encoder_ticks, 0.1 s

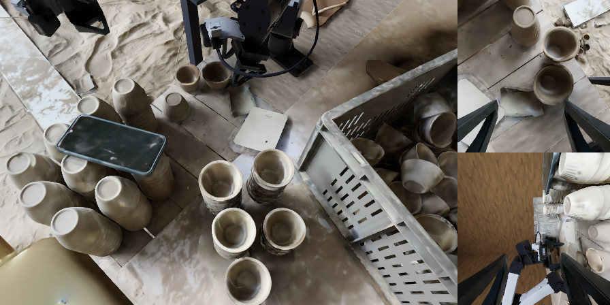R joints 13 111 64 47 -80 91, 383 47 207, -5 100 0, -3 0 -100, 68. L joints 24 56 39 -55 20 46, 199 234 84, 39 -20 -90, -43 -90 1, 82. Camera 513 572 574, -30 -33 -89, -75 67 0
2195,3316,2775,2585,1139,3087,68,2316,2684,2487,1417,2276,2569,82

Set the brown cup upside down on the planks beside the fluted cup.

2195,3316,2775,2585,1139,3087,68,2272,2681,2506,1382,2300,2617,82
